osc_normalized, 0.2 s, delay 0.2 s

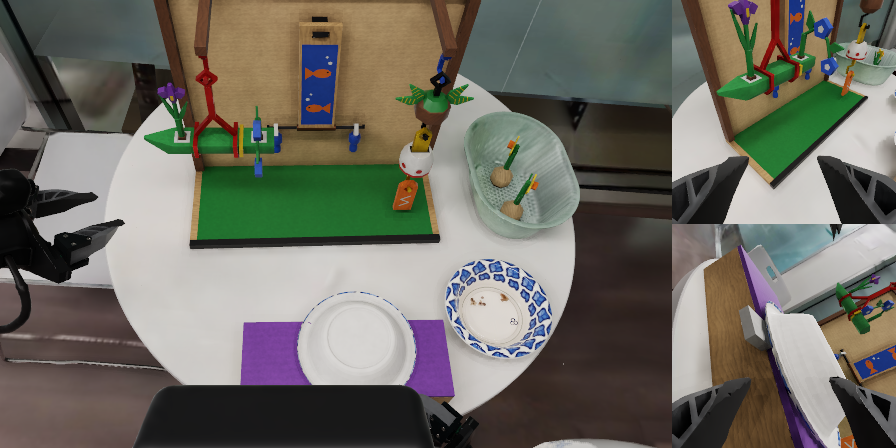R 191 -137 72, 73 68 -5, 35 -31 88, 51. L 400 232 254, 64 -61 -47, -69 -72 0, 45. Camera 3 -3 847, 53 -8 -84, -6 -100 6

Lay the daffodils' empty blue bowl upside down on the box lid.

[-0.111, -0.106, 0.053, 0.000, 0.000, 0.000, -0.49, 0.000, 0.000, 0.000, 0.000, 0.000, 0.000, -0.30]
